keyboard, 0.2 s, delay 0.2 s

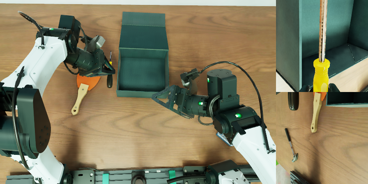R 100 602 174, -81 54 23, 55 83 -1, 97. L -75 650 295, 67 74 -1, 74 -67 1, 15. Camera 785, 3 95 32, 100 -4 0

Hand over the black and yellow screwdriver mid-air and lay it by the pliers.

R> z2 L> a19 f1 w12 e1 j5 x15
